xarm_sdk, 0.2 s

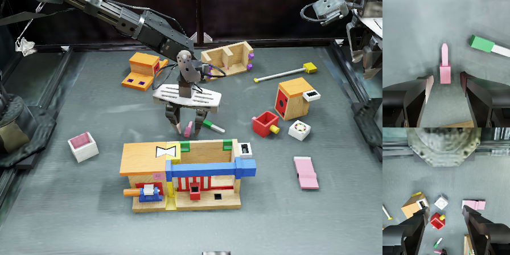R -4 -313 208, 0 0 -100, -100 1 0, 49. L 16 38 16, 0 0 -100, -26 -97 0, 33. Camera -562 8 586, 72 3 -70, 1 -100 -3
right.set_servo_cartesian([-4.1, -312.6, 208.5, -179.9, 0.3, -90.7])
right.set_gripper_position(685)
left.set_servo_cartesian([15.8, 38.3, 15.9, 180.0, 0.1, -14.9])
left.set_gripper_position(462)

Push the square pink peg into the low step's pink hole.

right.set_servo_cartesian([-4.0, -312.8, 208.3, -179.8, 0.3, -90.8])
right.set_gripper_position(692)
left.set_servo_cartesian([15.7, 38.5, 15.7, 180.0, 0.1, -14.9])
left.set_gripper_position(0)
